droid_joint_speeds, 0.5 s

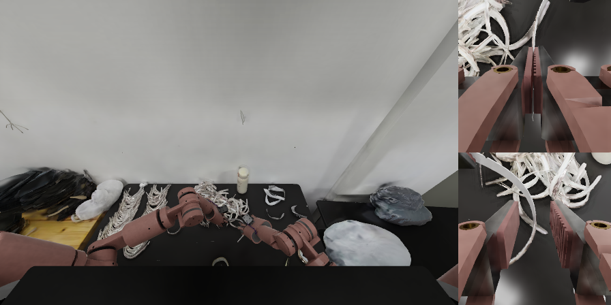R joints -102 112 68 -104 -20 58 -11, 388 -69 159, 55 26 -80, 61 -78 17, 25. L joints -103 -113 140 -84 2 78 -2, 394 12 157, 17 -36 -92, -90 -43 0, 1. Torso joints 270. Base. Camera 56 0 884, 75 0 -66, 0 -100 0

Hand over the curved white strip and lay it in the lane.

[-0.11, 0.00, -0.10, -0.30, -0.05, 0.20, -0.04, 0.63, 0.00, 0.00, 0.00, 0.00, 0.00, 0.00, 0.00, 1.00, 0.000, 0.000, 0.000, 0.000]
